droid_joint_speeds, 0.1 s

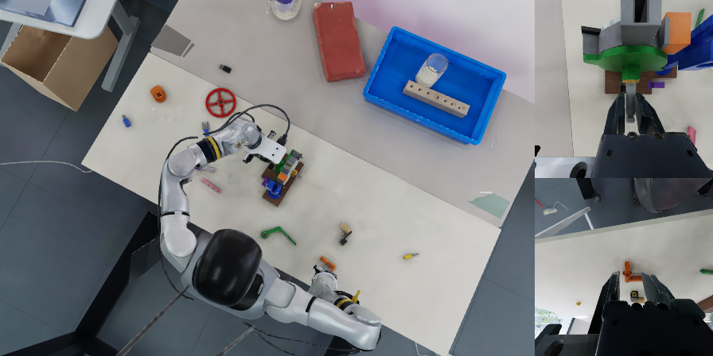R joints 16 -110 51 -53 -75 14 37, 102 -234 25, 31 -8 -95, 22 98 -1, 29. L joints -82 42 -79 27 -34 18 -64, 327 41 79, -5 -48 -88, -99 13 -2, 12. Camera 49 -72 1468, 16 7 -98, 40 -91 0

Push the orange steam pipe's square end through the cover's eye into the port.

[-0.03, 0.26, -0.01, 0.16, -0.12, -0.15, 0.10, 0.64, 0.00, 0.00, 0.00, 0.00, 0.00, 0.00, 0.00, 1.00]
